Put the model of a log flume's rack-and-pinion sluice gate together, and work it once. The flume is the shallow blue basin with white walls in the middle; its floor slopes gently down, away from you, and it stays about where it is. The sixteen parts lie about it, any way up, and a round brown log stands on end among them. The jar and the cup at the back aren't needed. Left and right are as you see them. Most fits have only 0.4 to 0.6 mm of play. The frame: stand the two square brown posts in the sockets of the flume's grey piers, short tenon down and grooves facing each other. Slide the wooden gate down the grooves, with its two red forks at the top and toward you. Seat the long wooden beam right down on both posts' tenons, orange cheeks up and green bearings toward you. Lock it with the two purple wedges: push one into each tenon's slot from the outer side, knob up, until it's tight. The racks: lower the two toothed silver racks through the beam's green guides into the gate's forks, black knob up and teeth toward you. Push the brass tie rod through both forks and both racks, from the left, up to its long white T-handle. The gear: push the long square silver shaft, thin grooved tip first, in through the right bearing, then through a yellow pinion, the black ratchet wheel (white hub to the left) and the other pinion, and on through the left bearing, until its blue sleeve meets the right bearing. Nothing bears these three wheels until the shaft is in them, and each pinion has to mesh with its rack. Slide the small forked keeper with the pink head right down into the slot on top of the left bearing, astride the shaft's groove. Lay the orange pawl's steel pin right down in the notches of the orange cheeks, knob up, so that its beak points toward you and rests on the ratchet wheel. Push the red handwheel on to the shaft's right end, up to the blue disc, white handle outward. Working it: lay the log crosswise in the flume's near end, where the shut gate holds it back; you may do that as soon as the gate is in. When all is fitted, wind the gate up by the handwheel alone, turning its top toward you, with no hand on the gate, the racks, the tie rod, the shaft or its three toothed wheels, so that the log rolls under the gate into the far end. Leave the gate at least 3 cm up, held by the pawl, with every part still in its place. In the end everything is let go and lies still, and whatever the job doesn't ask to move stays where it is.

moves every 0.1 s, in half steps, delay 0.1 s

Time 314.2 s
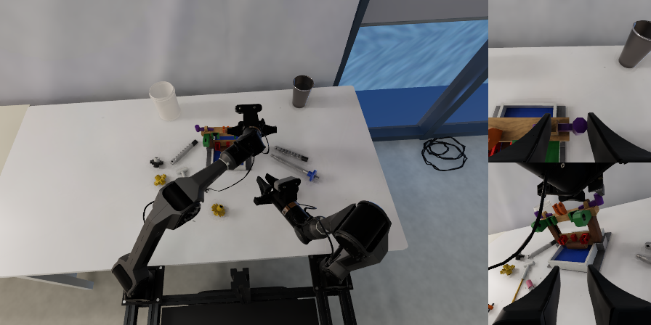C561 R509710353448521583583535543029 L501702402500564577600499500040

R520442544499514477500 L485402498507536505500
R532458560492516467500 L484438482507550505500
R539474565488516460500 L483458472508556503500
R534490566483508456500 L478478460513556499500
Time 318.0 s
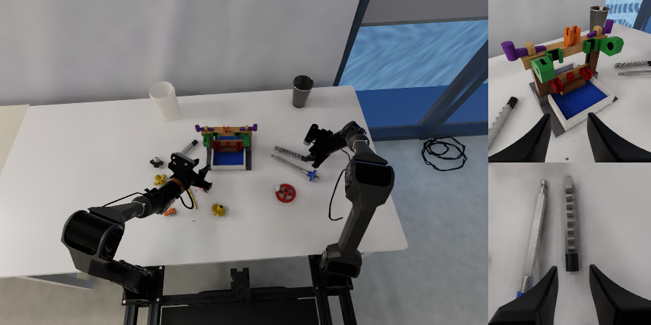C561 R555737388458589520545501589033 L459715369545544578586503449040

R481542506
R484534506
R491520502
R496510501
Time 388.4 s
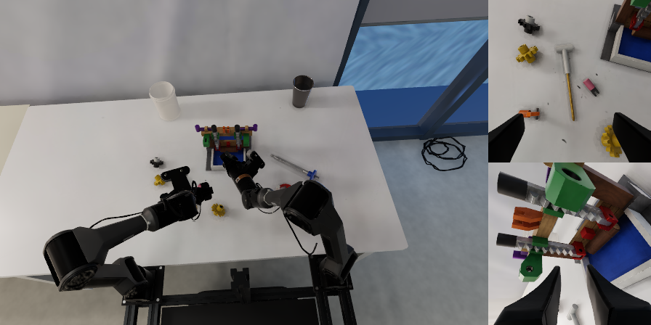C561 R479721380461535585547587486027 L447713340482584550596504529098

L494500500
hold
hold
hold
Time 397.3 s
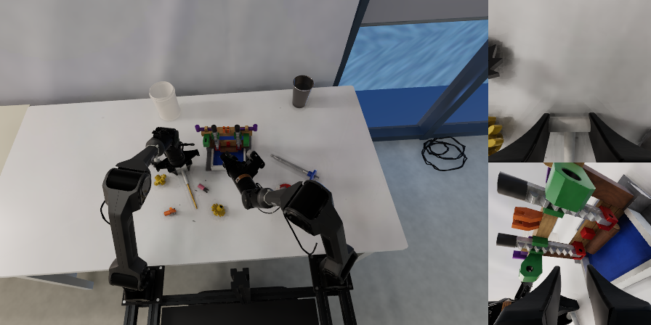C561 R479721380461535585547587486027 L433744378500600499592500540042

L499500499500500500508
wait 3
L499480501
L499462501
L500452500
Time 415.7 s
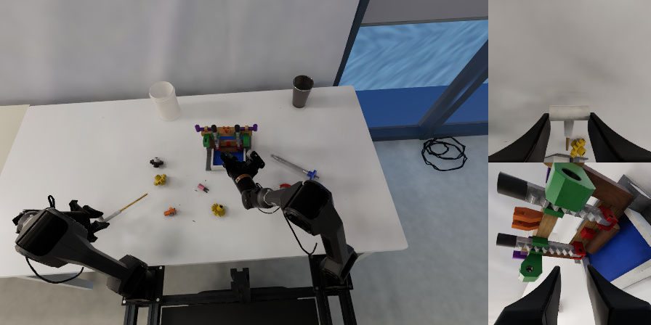C561 R479721380461535585547587486027 L372733325537588529439500579041

hold
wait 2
L500472503502498506490
L501444507505498512490
L515422550513514518490
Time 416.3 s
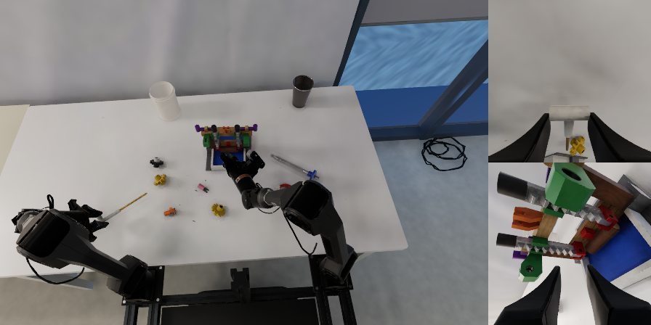C561 R479721380461535585547587486027 L372731325535589530438498579041

L529414592520530522490
L542428629523542520490
L549442646523544514490
L556468653522542507490
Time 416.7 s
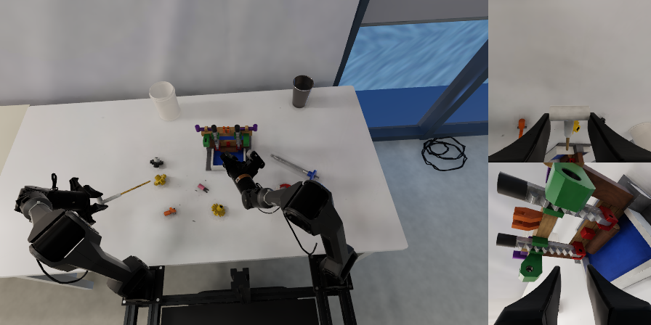C561 R479721380461535585547587486027 L376718339529590533454483587041

L560490655518540500490
L566514653514536495490
L569528650512534495490
L577540643510530494490
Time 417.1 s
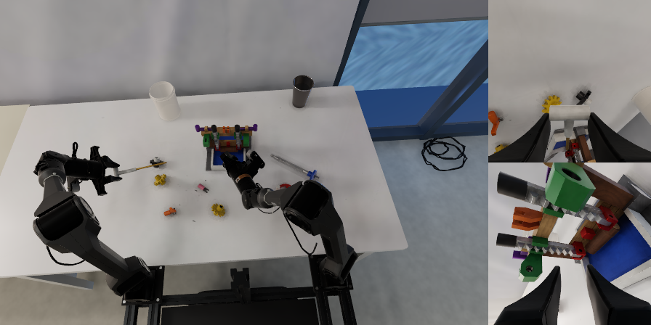C561 R479721380461535585547587486027 L388716367538586533479474594041

L584548637509528492490
L597554625509526492490
L606558617507524493490
L616552595507520493490
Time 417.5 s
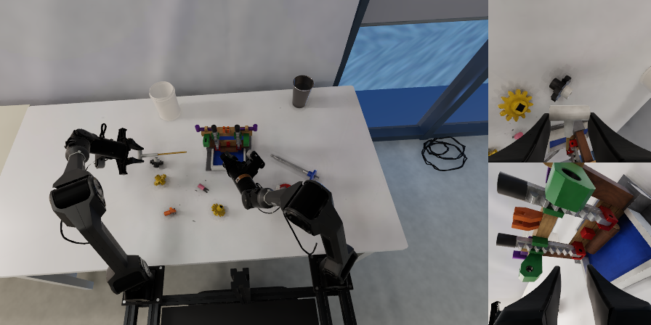C561 R479721380461535585547587486027 L403724387547584527495471596041

L622546577506516495490
L598530547504506496490
L571516525
L535508515
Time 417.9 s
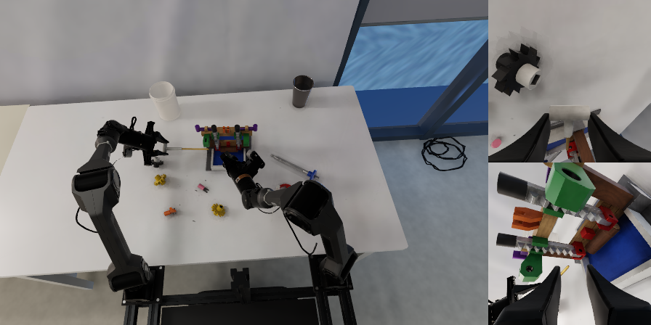C561 R479721380461535585547587486027 L420729395551583524503470595041

L511508509
L501506507
L500506506
L501506504
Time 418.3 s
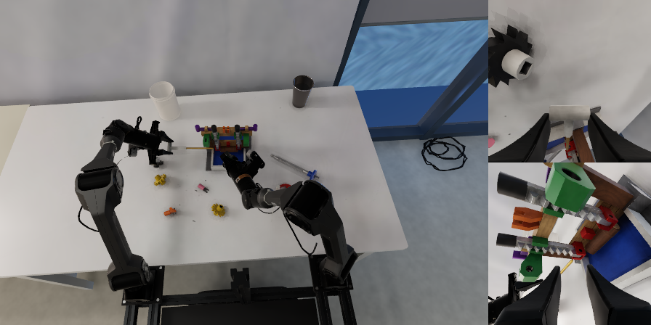C561 R479721380461535585547587486027 L423730396551582525503470595041

L501504504
L501504504
hold
hold
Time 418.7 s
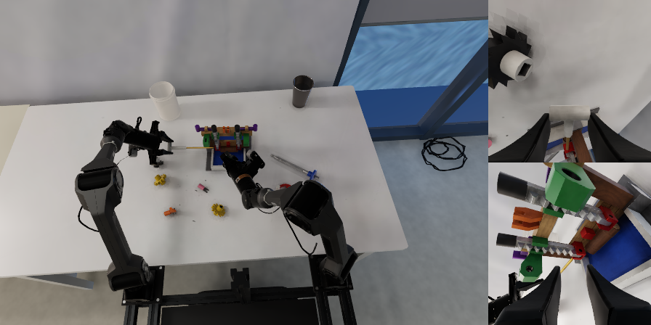C561 R479721380461535585547587486027 L423730396551582526501469595041

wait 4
L501502499
L503502497
L504502499
L504502499
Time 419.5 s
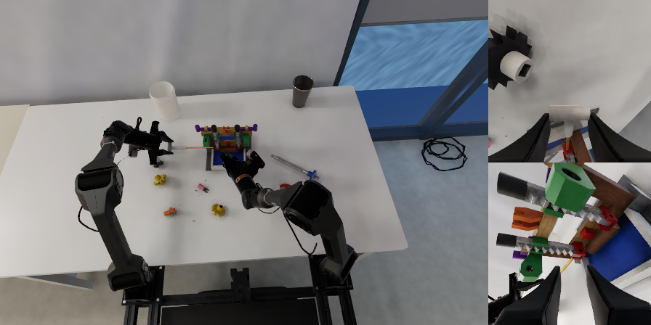C561 R479721380461535585547587486027 L423730396551582526500469595041

L506500500
L508498500
L511498501
L513496499
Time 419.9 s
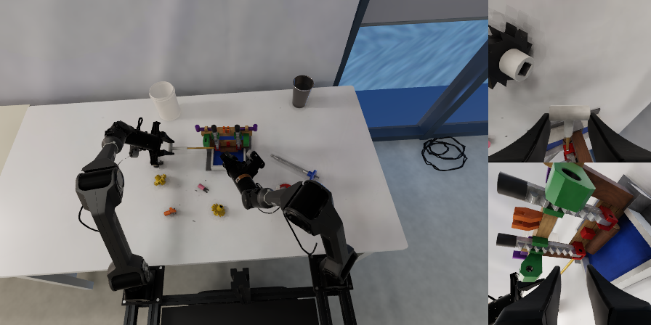C561 R479721380461535585547587486027 L424731396551582526501469595041

L511496501
L511494501
L513494499
L514496501
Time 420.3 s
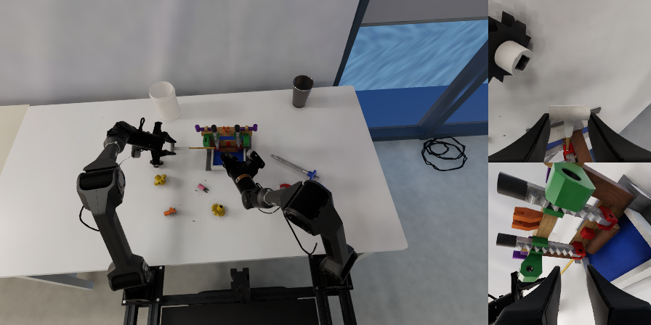C561 R479721380461535585547587486027 L425731396551582526500470595041

L515498502
L510498502
L504496502
hold
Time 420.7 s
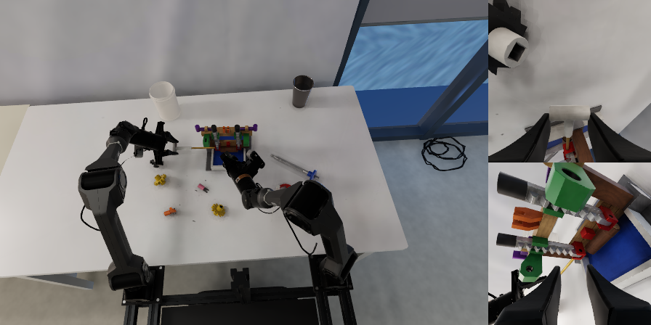C561 R479721380461535585547587486027 L427731396551582526500470595041

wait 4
L518498500
L538498498
L552498499
L552498499
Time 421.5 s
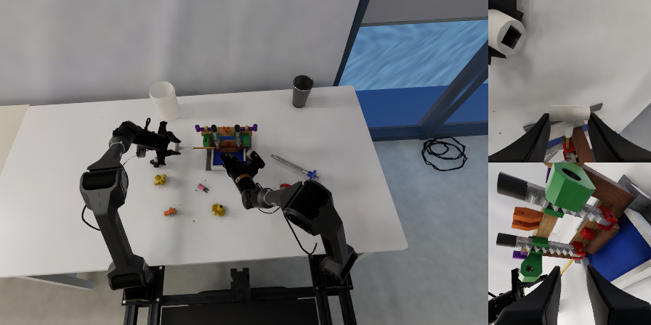C561 R479721380461535585547587486027 L431731396551582526500469595041

L543498500
L534498499
L528498499
L523498499
